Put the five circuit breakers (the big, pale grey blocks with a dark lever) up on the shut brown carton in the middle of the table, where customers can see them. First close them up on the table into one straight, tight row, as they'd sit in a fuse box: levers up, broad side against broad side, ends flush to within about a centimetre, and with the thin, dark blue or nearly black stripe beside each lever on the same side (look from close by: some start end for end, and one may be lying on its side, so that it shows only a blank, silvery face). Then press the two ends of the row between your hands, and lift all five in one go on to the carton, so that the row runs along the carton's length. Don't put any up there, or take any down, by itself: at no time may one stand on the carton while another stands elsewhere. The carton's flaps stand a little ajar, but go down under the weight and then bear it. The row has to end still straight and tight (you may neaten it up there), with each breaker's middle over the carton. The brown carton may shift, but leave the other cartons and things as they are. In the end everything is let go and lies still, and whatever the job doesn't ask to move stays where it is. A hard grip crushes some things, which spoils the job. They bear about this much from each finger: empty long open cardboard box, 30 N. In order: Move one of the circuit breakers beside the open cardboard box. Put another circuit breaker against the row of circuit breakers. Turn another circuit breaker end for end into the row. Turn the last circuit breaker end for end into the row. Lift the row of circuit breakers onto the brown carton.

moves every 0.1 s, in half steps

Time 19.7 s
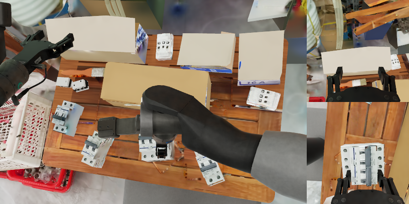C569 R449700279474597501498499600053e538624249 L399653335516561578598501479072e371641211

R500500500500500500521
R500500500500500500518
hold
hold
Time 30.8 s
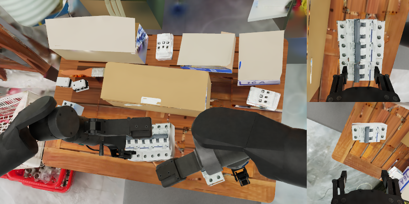C569 R493682266500600501464499593071e565588247 L431700279526597500502499400052e346624240

L502498500502502500522
L500500500500500500519
hold
hold
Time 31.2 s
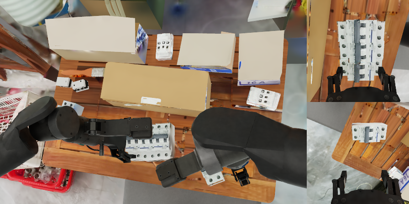C569 R493682266500600501464499593071e565588247 L432700279526597500502500400072e346624240

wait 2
R474512501 L490476502
R446522503 L480452503500502500500
R444526501 L457452518502506504500
R456522500 L439468525502508508500
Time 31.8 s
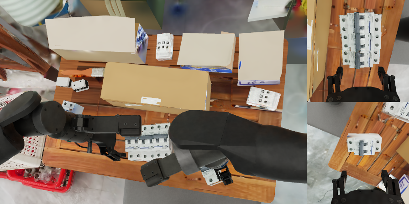C569 R484685266500600501463499593071e559594254 L426693280524597499499499400072e341619241

R466518502 L437476527502508508500
R480510501 L437482525500508508500
R494506500 L431488527500510510500
L427492529502510510500
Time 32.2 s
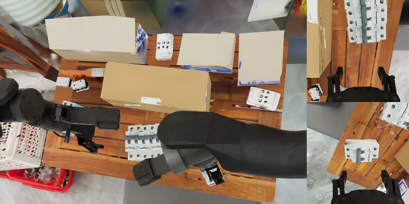C569 R481687266500600501463499593071e555596257 L415690284519598498492499400072e336612243

L427494529502510510500
L427494529500508510500e474452509
L427494529502508510500e476450509
L423494532505510512500
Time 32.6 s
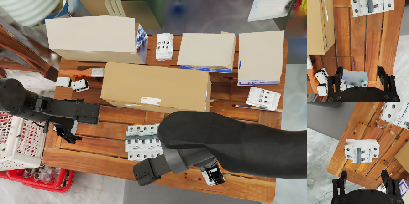C569 R481687266500600501464499593071e555597257 L399689290512599498484500401072e331602243

L425494528502510510500
L427494527500510510500
L431494527502508510500
L443494523502506508500
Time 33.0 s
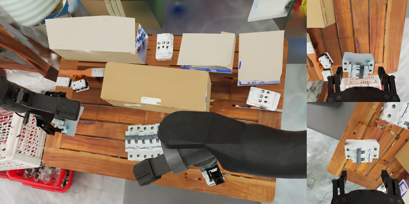C569 R481687266500600501464499593071e555597257 L387688295507600499477500403072e328598242

L453496516500506506500e490472502
L461498514500504506500e492474504
L471498513
L478498509502502504500
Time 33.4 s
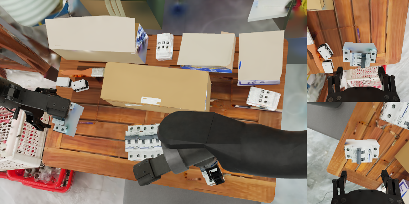C569 R481687266500600501464499593071e555597257 L379687298503600499474500403072e327594243

L480498507
L480498505500502502500
L480498507500502502500
L482498507500502502500
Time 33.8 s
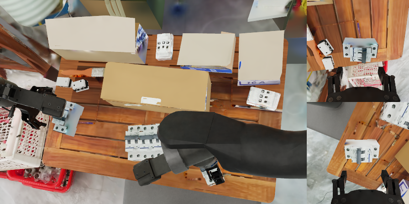C569 R481687266500600501464499593071e555597257 L376687299502600499472500404072e326592242

L482498505502502504500e496482504
L482498505e496480506
L488498505
L494498502
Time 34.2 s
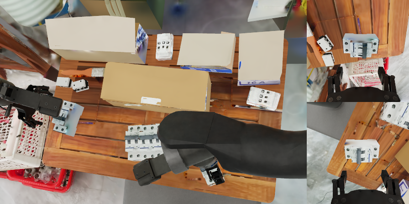C569 R481687266500600501464499593071e555597257 L374687300500600500472500404072e326590243

L498500500
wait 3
R496520498
R492540496
R494532494
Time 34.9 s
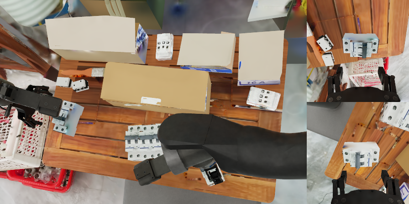C569 R480692266500600501464499593071e554600257 L373687300500600500472500404072e326590243

R494526494498502500500
R494528496
R494528494
R496522496
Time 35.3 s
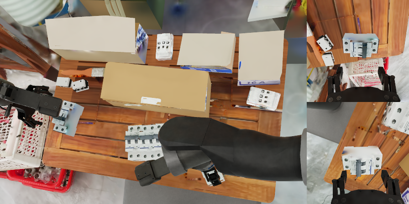C569 R478697265500600501465499594071e552603256 L373687300500600500472500404072e326590243

R496514498
R498514498
R496514496
R498514496
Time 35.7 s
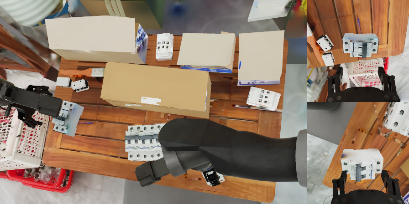C569 R478699265500600501465499594071e551605256 L373687300500600500472500404072e326590243

R498514496
R498512498
R498506498e498512492
Re500510492
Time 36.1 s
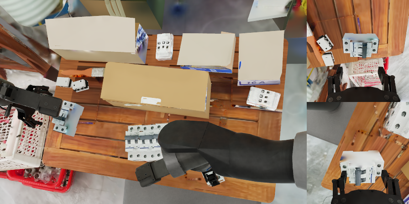C569 R477701265500600501465499594071e550606255 L373687300500600500472500404072e326590243

hold
hold
hold
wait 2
R502500500500500500460
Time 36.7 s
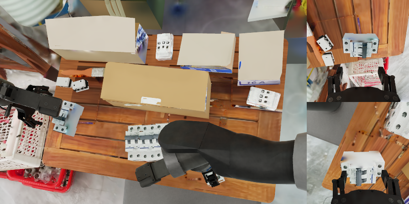C569 R477701265500600501465499594065e550607255 L373687300500600500472500404072e326590243

R500500500500500500460
R500500500500500500460
R498500500500500500460
R498500500500500500460
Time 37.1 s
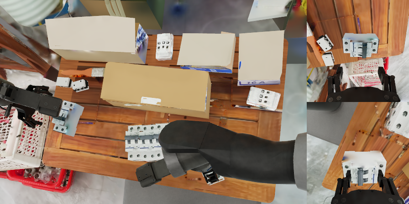C569 R477701265500600501465499594052e551607255 L373687300500600500472500404072e326590243

R500500500500500500460
R500480500500496500490
R500462500500492500490
R496464506502480500490
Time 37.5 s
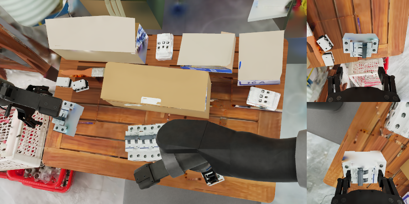C569 R477697265500600500460500592052e551604257 L373687300500600500472500404072e326590243

R496476510502470500490
R496488508500464500490
R498492510502462500490
R500496510502460498490
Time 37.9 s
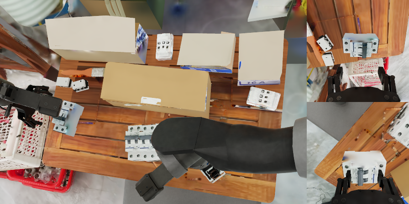C569 R476695266500600501438499578052e550599261 L373687300500600500472500404072e326590243

R500498510500460498490
R499498512500462500490
R501498514502462500490
R501498512502460498490
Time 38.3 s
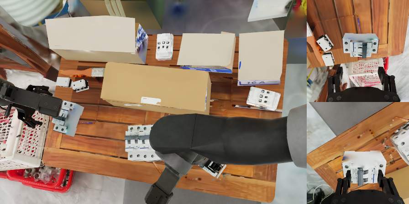C569 R476695268499600501418499557052e548594265 L373687300500600500472500404072e326590243

R500500510500462498490e481470527
R499500512500462498490e481468525
R501498514502460498490
R499498512502460500490
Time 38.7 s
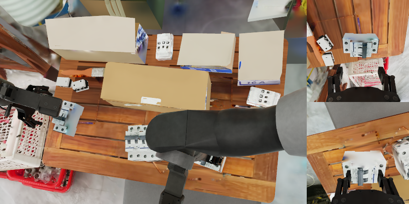C569 R475695269500600500405500531052e544589269 L373687300500600500472500404072e326590243

R499498512502462500490
R499498514502462500490
R499498512502460500490
R499498512502462498490
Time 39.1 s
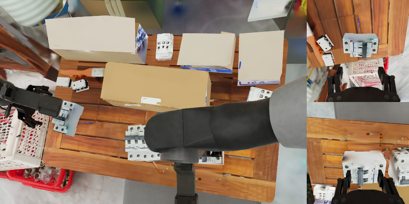C569 R475695270499600501400499502052e542586272 L373687300500600500472500404072e326590243

R499498512500462498490
R499500512500460500490
R501500514502462500490
R499498512502462500490
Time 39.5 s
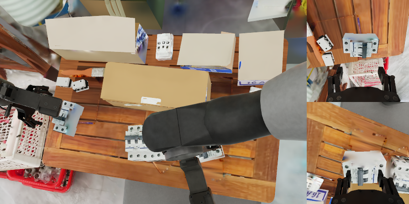C569 R474695272499600500403499477052e539583274 L373687300500600500472500404072e326590243

R499498512502460500490
R499498512500460498490
R499498512500462498490e494500502
R497498514502462500490e500504500
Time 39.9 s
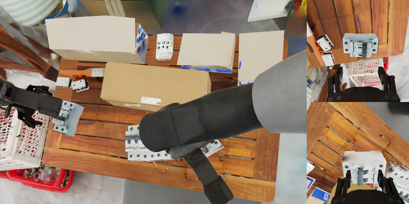C569 R474695274500600501416500446052e537580276 L373687300500600500472500404072e326590243

R496500508500464500490
R496500506500462500490
R499498512502462500490
R499498512500462500490e498500500
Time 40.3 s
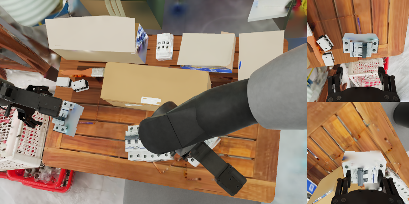C569 R473695275499600500435500424052e535579277 L373687300500600500472500404072e326590243

R499498512500462498490e500506500
R496500510500462500490
R494500506500462500490
R498498508500462500490
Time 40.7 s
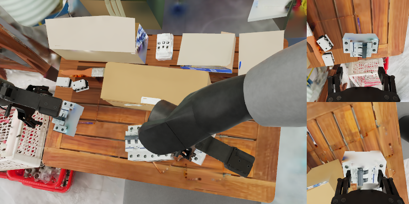C569 R472695277499600500459500409052e534579277 L373687300500600500472500404072e326590243

R499498512502460500490
R499498512502462498490
R496498510500462498490e484488507
R486498511500464500490e478490509
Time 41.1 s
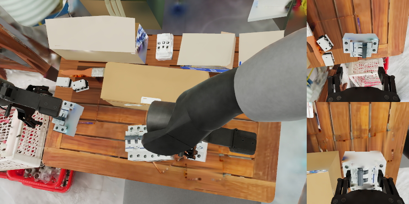C569 R471695278499600500487500401052e531576279 L373687300500600500472500404072e326590243

R476498509500470500490
R482498507502482500490
R486498507502492500490
R486498505
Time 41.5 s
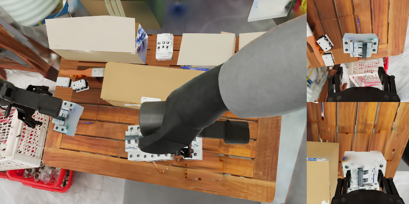C569 R467695279499600500499500400052e526575281 L373687300500600500472500404072e326590243

R482498505
R484498505500498500490
R484500501
R484500501500496500490
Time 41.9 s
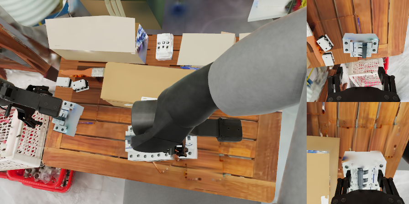C569 R464695279499600500500500400052e523575281 L373687300500600500472500404072e326590243

R486500501
R492500502
hold
hold
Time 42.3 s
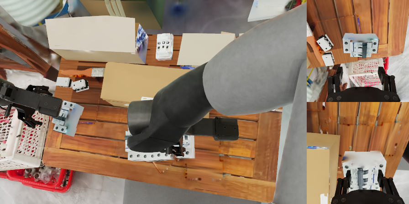C569 R463695280499600500501500400052e522576282 L373687300500600500472500404072e326590243

hold
R498510498 L508520496
R496522498 L518540491
R498518498 L516534489
R496514500 L512530489
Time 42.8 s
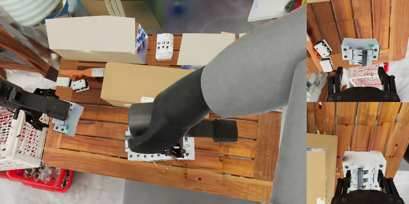C569 R462698279500600499501499400052e521578282 L376692299500600500472500404072e327592244

R494514502 L510532496
R494516500 L514534491
R496512500e502520498 L510526494
R492506500e502518498 L508522494
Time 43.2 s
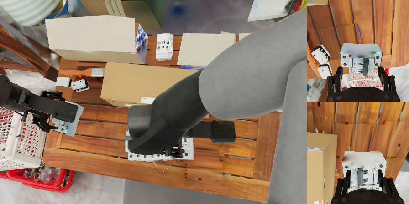C569 R461700279500600500502500400052e520581282 L377697299500600500472500404072e328595246

R490502498 L506518496
R488502501 L506518496e505500512
R488502501 L504516496e505500512
R492500502 L502508500
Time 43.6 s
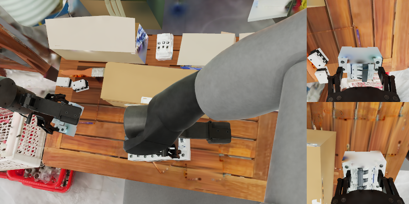C569 R459701279499600500501500400052e519582282 L378700298500600500472500404072e329596247

R492500500 L502504500
R488502501
R490500500
R496500502
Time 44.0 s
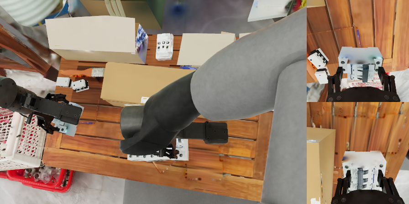C569 R458701279500600500501500400052e518583282 L378701298500600500472500404072e329596247

hold
hold
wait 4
R498498500502500500521 L500500500500500500460
R498498500502500500521 L500500500500500500460
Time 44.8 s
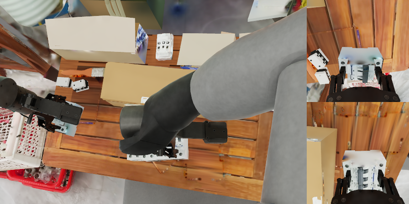C569 R457701280499600501501501400060e518583282 L378701298500600500472500404056e329596247

R500500498500500500518 L500500500500500500460
R504502496 L500500500500500500460
R504502498 L500500500500500500460
L500500500500500500460
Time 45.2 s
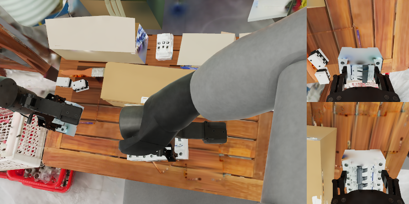C569 R457701279499600501501501400071e518583282 L378701298500600500472500404052e329596247

hold
R502474498500502498500 L502480500500504500490
R502446500500506496500 L504462498500508500490
R500448506500518494500 L512462499500520500490
R502466508502530490500e486480505 L516474499502530500490
